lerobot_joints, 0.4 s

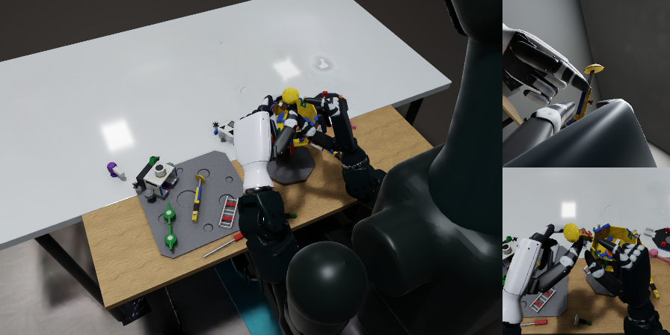R joints -16 -3 33 -14 -62 -3 -39, 350 24 347, 31 75 58, 22 -65 72, 26, tips -30 58 214, -22 100 207, -28 67 143, -46 80 131, -69 89 130. L joints -10 -7 3 -45 31 7 -24, 357 50 376, 42 -85 30, 74 52 43, 11, tips 9 78 217, 3 111 213, 16 73 153, 34 84 140, 58 94 142. Camera -140 383 901, 56 -28 -78, -45 -89 0
{"right_j1.pos": -16.4, "right_j2.pos": -3.0, "right_j3.pos": 33.2, "right_j4.pos": -13.9, "right_j5.pos": -61.8, "right_j6.pos": -2.9, "right_j7.pos": -39.5, "right_grip.pos": 27, "right_thumb_x.pos": -30.5, "right_thumb_y.pos": 58.3, "right_thumb_z.pos": 214.1, "right_index_x.pos": -22.2, "right_index_y.pos": 100.1, "right_index_z.pos": 207.3, "right_middle_x.pos": -27.9, "right_middle_y.pos": 66.7, "right_middle_z.pos": 143.0, "right_ring_x.pos": -45.8, "right_ring_y.pos": 80.1, "right_ring_z.pos": 131.0, "right_little_x.pos": -69.2, "right_little_y.pos": 89.4, "right_little_z.pos": 129.7, "left_j1.pos": -9.7, "left_j2.pos": -7.3, "left_j3.pos": 2.6, "left_j4.pos": -45.4, "left_j5.pos": 30.7, "left_j6.pos": 6.5, "left_j7.pos": -23.6, "left_grip.pos": 11, "left_thumb_x.pos": 9.2, "left_thumb_y.pos": 78.2, "left_thumb_z.pos": 216.6, "left_index_x.pos": 2.6, "left_index_y.pos": 110.8, "left_index_z.pos": 212.6, "left_middle_x.pos": 15.7, "left_middle_y.pos": 73.3, "left_middle_z.pos": 152.6, "left_ring_x.pos": 34.2, "left_ring_y.pos": 84.0, "left_ring_z.pos": 140.3, "left_little_x.pos": 58.2, "left_little_y.pos": 94.3, "left_little_z.pos": 142.2}

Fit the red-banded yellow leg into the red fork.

{"right_j1.pos": -16.4, "right_j2.pos": -3.0, "right_j3.pos": 33.2, "right_j4.pos": -13.9, "right_j5.pos": -61.8, "right_j6.pos": -2.9, "right_j7.pos": -39.5, "right_grip.pos": 26, "right_thumb_x.pos": -30.7, "right_thumb_y.pos": 58.7, "right_thumb_z.pos": 214.0, "right_index_x.pos": -22.3, "right_index_y.pos": 99.5, "right_index_z.pos": 207.0, "right_middle_x.pos": -27.9, "right_middle_y.pos": 66.7, "right_middle_z.pos": 143.0, "right_ring_x.pos": -45.7, "right_ring_y.pos": 80.1, "right_ring_z.pos": 131.0, "right_little_x.pos": -69.1, "right_little_y.pos": 89.4, "right_little_z.pos": 129.7, "left_j1.pos": -8.6, "left_j2.pos": -5.9, "left_j3.pos": 1.2, "left_j4.pos": -45.0, "left_j5.pos": 28.8, "left_j6.pos": 6.9, "left_j7.pos": -22.2, "left_grip.pos": 0, "left_thumb_x.pos": 9.2, "left_thumb_y.pos": 78.2, "left_thumb_z.pos": 216.6, "left_index_x.pos": 2.6, "left_index_y.pos": 110.8, "left_index_z.pos": 212.6, "left_middle_x.pos": 15.7, "left_middle_y.pos": 73.3, "left_middle_z.pos": 152.6, "left_ring_x.pos": 34.2, "left_ring_y.pos": 84.0, "left_ring_z.pos": 140.3, "left_little_x.pos": 58.2, "left_little_y.pos": 94.3, "left_little_z.pos": 142.2}
